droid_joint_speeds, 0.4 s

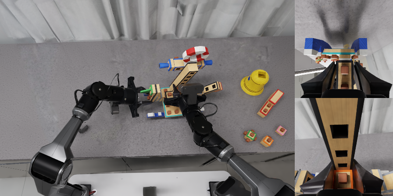R joints 38 72 -51 -83 23 102, 370 -124 177, 92 19 -34, 14 -98 -16, 31. L joints -22 97 -84 -50 57 -95, 343 -10 143, 20 -77 -61, 98 11 18, 31. Camera -6 -8 888, 42 1 -91, -2 -100 -2

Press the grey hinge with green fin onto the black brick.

[0.00, 0.00, 0.00, 0.00, 0.00, 0.00, 1.00, -0.03, 0.02, -0.02, 0.01, -0.02, -0.03, 1.00]
